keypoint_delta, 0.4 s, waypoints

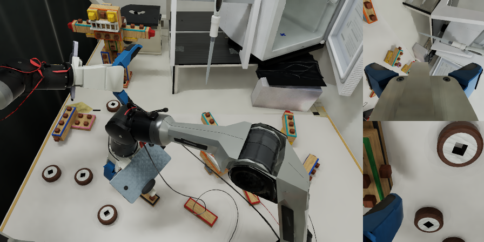R -151 650 382, -17 97 20, -59 6 -81, 53. L -95 459 561, 75 40 52, 9 -85 53, 47. Camera 705, 4 75 66, 100 -5 0

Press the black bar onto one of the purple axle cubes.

R497526503501498504496499497 L500500500500497502500504497
